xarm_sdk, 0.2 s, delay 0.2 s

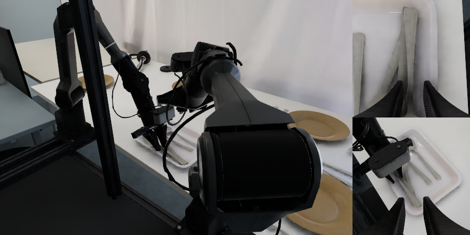R 113 -129 222, 38 55 -74, 82 -57 1, 20. L 131 -8 33, -2 -48 -88, -100 1 2, 23. Camera -320 -487 510, 65 58 -49, 67 -74 0
right.set_servo_cartesian([113.4, -128.7, 221.7, 179.6, -41.8, 55.8])
right.set_gripper_position(172)
left.set_servo_cartesian([131.2, -8.4, 32.7, 178.8, -28.8, -90.0])
left.set_gripper_position(193)

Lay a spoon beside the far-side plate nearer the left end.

right.set_servo_cartesian([113.6, -128.8, 221.8, 179.5, -41.8, 55.9])
right.set_gripper_position(174)
left.set_servo_cartesian([134.4, -10.7, 30.8, 179.1, -28.7, -90.0])
left.set_gripper_position(181)
